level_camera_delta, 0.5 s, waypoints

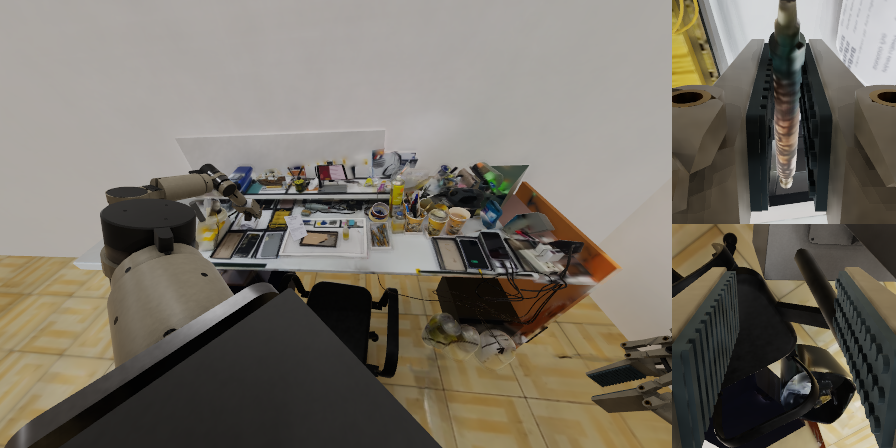R 350 392 71, -34 94 1, -60 -21 -77, 29. L -421 625 797, -9 83 55, -99 -14 5, 7. Base. Head 46 43. Camera 712, -4 66 75, 100 7 0

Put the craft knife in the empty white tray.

R500500500500500500501 L480506512500495501494 B500500500
